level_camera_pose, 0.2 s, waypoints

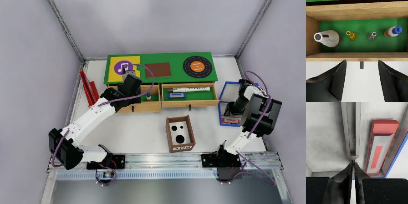R 423 933 440, 5 100 -6, -9 -6 -99, 4. L -130 753 461, -2 71 70, 100 2 1, 55. Camera 956, -2 87 50, 100 2 0
R606733360505600494491494401004 L468688365498571570600502501055

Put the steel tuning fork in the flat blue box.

R605735359504600491491492401000
